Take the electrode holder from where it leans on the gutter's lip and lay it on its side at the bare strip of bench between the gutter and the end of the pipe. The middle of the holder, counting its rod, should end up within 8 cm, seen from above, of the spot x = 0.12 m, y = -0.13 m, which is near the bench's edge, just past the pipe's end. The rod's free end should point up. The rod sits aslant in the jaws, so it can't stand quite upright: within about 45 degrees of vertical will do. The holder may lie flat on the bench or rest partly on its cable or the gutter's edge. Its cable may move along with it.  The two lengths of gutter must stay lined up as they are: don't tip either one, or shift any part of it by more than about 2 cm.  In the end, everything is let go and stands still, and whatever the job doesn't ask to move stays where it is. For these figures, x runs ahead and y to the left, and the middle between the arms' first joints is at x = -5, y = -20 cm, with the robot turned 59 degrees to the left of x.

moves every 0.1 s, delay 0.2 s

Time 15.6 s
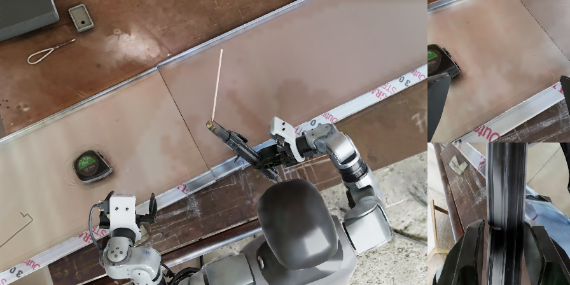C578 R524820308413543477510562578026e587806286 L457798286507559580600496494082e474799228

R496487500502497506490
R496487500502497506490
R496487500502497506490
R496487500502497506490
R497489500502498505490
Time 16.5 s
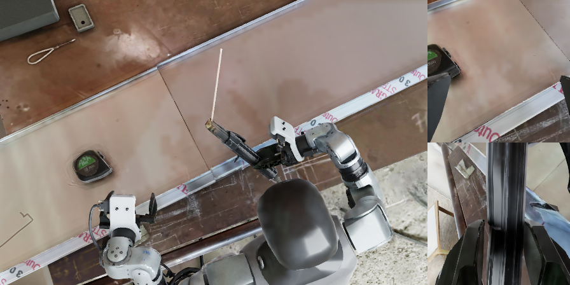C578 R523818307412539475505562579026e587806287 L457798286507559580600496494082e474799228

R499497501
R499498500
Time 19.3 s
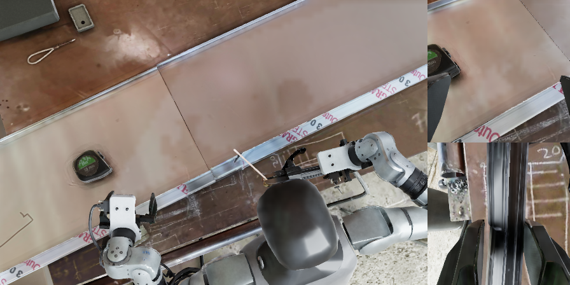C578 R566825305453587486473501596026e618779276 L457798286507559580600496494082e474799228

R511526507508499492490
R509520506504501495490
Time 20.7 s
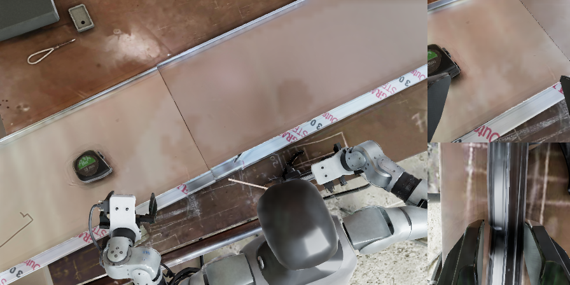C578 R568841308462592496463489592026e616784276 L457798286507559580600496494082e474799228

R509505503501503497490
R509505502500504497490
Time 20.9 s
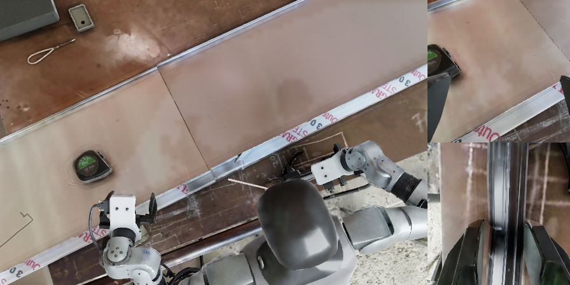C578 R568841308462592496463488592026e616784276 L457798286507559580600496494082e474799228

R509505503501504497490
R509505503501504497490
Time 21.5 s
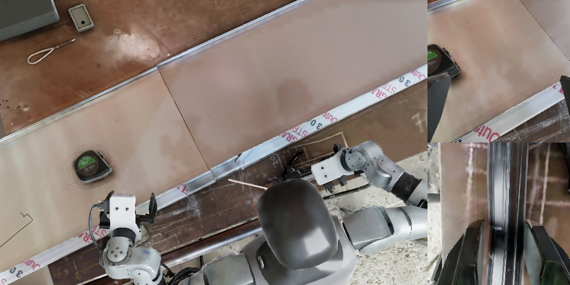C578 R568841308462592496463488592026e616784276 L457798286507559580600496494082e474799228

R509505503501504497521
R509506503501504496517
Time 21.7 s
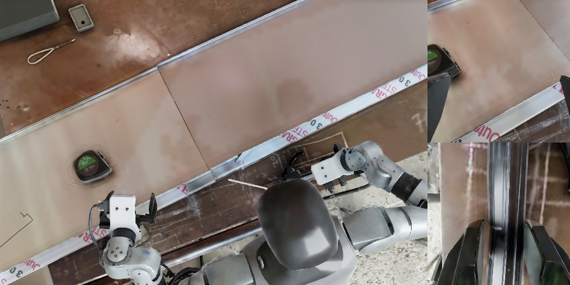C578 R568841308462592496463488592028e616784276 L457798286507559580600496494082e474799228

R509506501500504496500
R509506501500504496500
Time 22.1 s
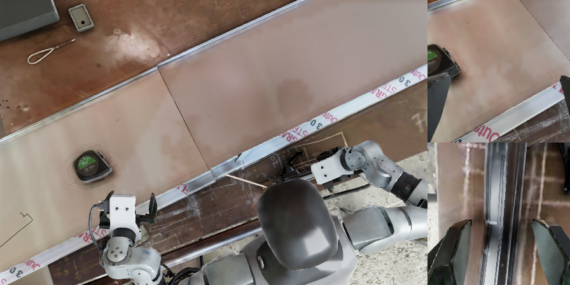C578 R567841308462592497463488592045e616784276 L457798286507559580600496494082e474799228

R513498501500503497500
R517489502500504496500
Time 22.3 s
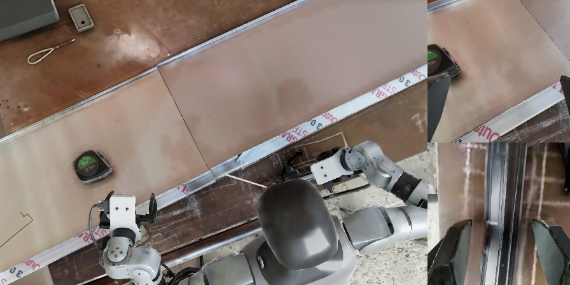C578 R567841308462592497463488592045e616784276 L457798286507559580600496494082e474799228

R522473503500504497500
R526462505500504498500
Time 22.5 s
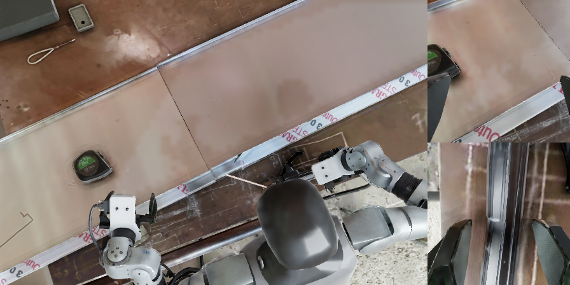C578 R569839308463593497462488592045e617781275 L457798286507559580600496494082e474799228

R529458508501504498500
R528458512502504499500
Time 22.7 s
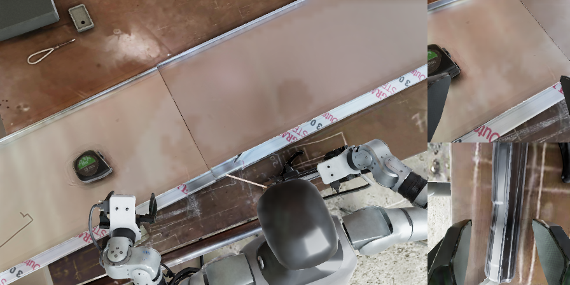C578 R572835308464593496463489592045e619778274 L457798286507559580600496494082e474799228

R519473512502503499500
R513488510502504499500
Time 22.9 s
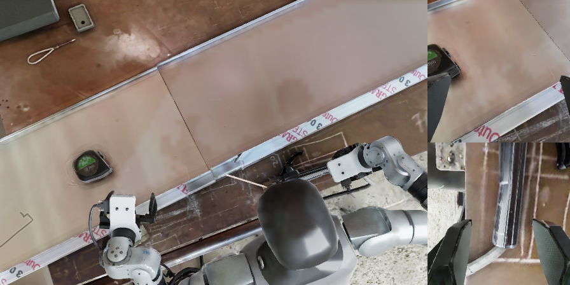C578 R577826308464593495463490592045e620772271 L457798286507559580600496494082e474799228

R509499506501504498500
R509502504500505498500
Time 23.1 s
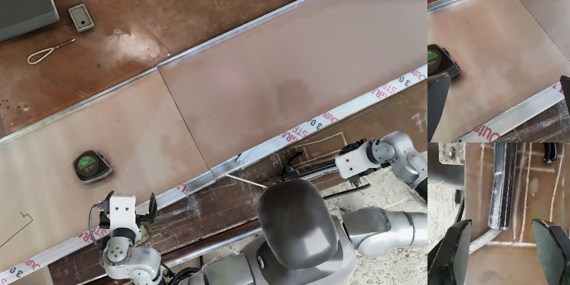C578 R578822310463593497462488592045e621771270 L457798286507559580600496494082e474799228

R509504503499505497500
R509504503499505497500
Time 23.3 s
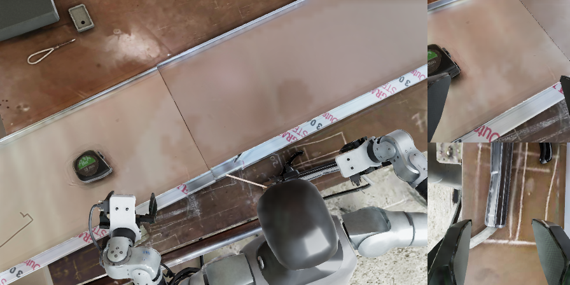C578 R578822310463593497461487591045e621771270 L457798286507559580600496494082e474799228

R509504502499506497500
R509505502499506497500
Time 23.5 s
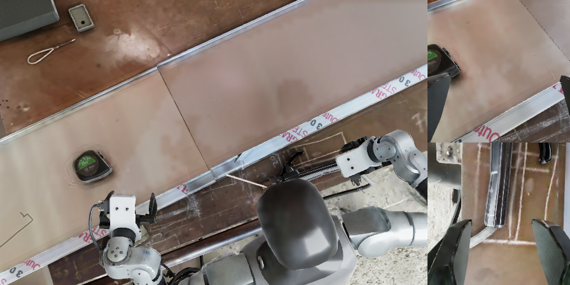C578 R578821310463593497461487591045e621771270 L457798286507559580600496494082e474799228

R509504502499505498500
R509504503499505498500
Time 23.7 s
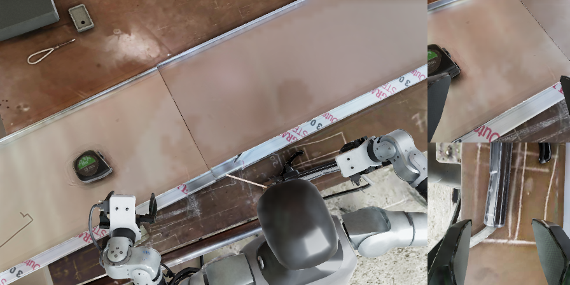C578 R578822310463593497462488592045e621771270 L457798286507559580600496494082e474799228

R509504503499505498500
R509504503499506497500
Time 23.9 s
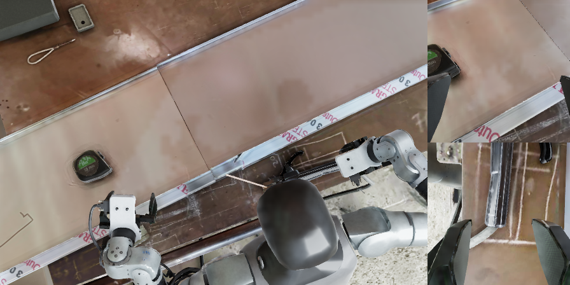C578 R578822310463593497461487591045e621771270 L457798286507559580600496494082e474799228

R509504502499505497500
R508504502499505497500
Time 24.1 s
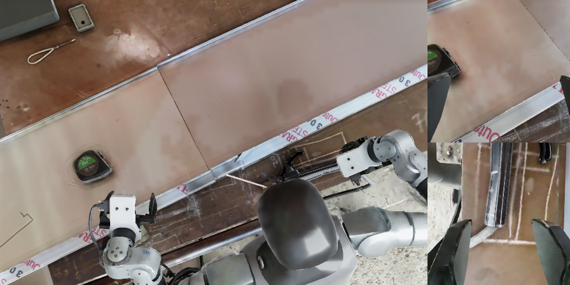C578 R578821310463593497462487591045e621771270 L457798286507559580600496494082e474799228

R508504502500505498500
R508504502500505498500
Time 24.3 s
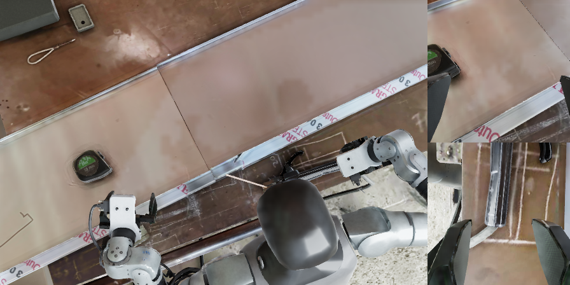C578 R578822310463593497462488592045e621771270 L457798286507559580600496494082e474799228

R509504503500505497500
R509504504500505497500
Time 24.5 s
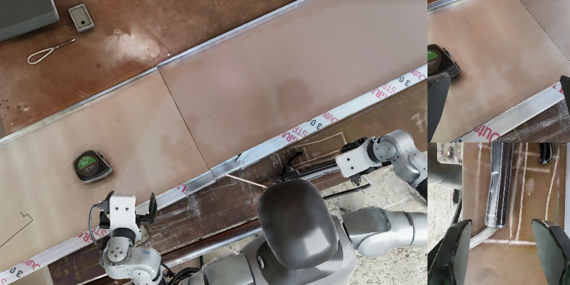C578 R578822310462593497462488592045e621771270 L457798286507559580600496494082e474799228

R509504504499505497500
R509504504499505497500
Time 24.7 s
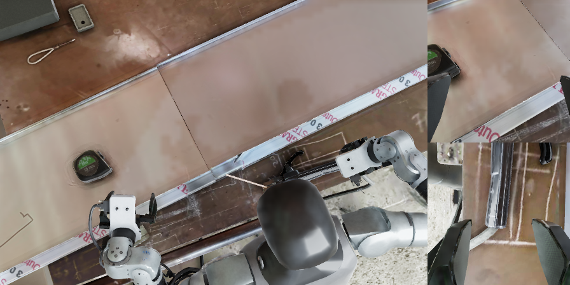C578 R578821310462593497462487591045e621771270 L457798286507559580600496494082e474799228

R510505503499505497500
R510505501499505497500
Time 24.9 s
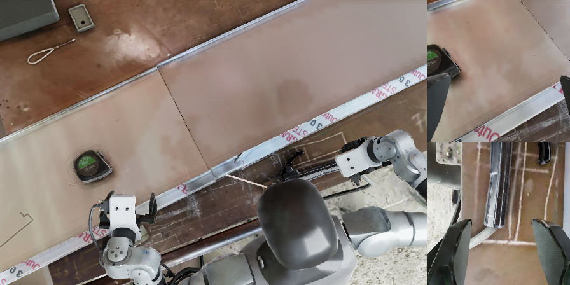C578 R578821310462593497462487591045e621771270 L457798286507559580600496494082e474799228

R509505502499505497500
R509504502499505497500
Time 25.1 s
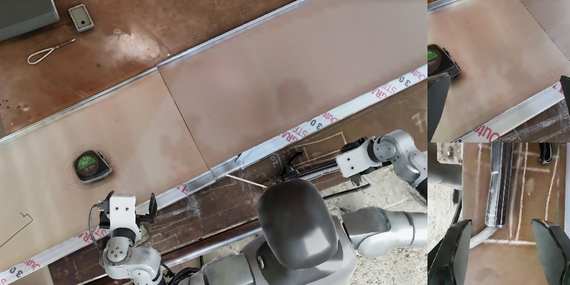C578 R578822310462593497462488591045e621771270 L457798286507559580600496494082e474799228

done
